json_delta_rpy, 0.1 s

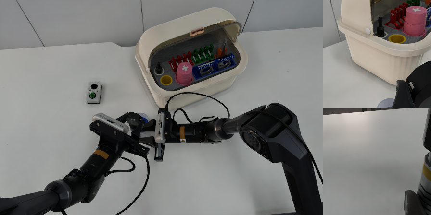R 317 83 81, 17 95 -27, 98 -18 -1, 29. L 313 87 199, 79 -52 -32, -55 -83 0, 42. Camera 9 43 896, 43 -5 -90, -11 -99 0

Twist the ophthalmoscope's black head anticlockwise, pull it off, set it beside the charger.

{"right": {"grip": 0.19}, "left": {"position": {"x": -0.8, "y": -0.6, "z": 0.0}, "grip": 0.30}}
